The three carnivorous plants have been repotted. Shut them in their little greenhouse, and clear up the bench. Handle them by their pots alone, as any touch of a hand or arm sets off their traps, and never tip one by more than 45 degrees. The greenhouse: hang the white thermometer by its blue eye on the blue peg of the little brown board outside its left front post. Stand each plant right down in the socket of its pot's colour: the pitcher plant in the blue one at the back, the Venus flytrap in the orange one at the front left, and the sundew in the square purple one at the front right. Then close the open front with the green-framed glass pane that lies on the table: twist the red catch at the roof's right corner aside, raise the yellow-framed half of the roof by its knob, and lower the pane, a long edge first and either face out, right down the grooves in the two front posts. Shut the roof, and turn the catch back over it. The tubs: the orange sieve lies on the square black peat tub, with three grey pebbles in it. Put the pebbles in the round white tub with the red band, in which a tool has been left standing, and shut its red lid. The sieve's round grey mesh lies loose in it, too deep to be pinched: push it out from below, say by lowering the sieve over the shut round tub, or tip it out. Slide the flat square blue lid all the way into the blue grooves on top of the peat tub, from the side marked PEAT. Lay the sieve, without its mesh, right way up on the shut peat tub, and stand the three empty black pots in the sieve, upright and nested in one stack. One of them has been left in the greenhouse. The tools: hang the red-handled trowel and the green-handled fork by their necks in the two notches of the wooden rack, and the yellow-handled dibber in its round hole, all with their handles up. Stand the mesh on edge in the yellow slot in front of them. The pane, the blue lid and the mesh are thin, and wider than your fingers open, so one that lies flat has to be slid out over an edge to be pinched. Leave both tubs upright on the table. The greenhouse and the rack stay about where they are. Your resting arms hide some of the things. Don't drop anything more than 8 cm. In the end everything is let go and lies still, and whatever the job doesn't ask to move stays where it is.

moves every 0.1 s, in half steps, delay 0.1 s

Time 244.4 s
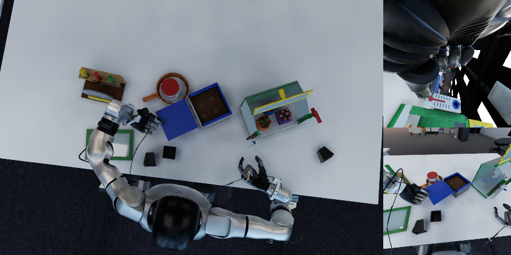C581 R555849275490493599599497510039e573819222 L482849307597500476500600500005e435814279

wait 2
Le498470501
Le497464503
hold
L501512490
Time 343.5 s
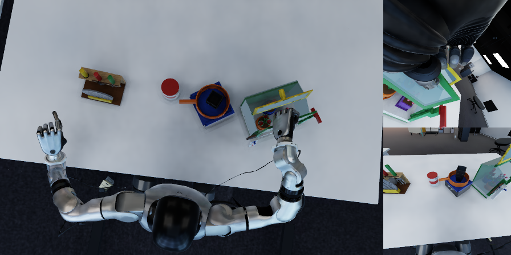C581 R580804302567570526534503406006e573806237 L395830307491525596509404526053e414819237

R505486506503508474498
R503484503504506485498
R504482501507504492498
R506480500507502496498
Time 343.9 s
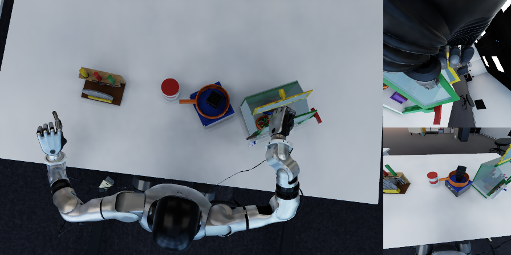C581 R580805303576561523532497405006e573807238 L395830307491525596509404526053e414819237

R506480500507502498498
R506480500507504498498
R507480498507504498498
R505486497
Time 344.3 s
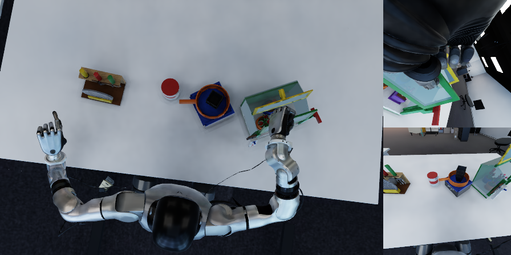C581 R580804303577560524531498405006e573807238 L395830307491525596509404526053e414819237

R502490501
R502492501
hold
hold
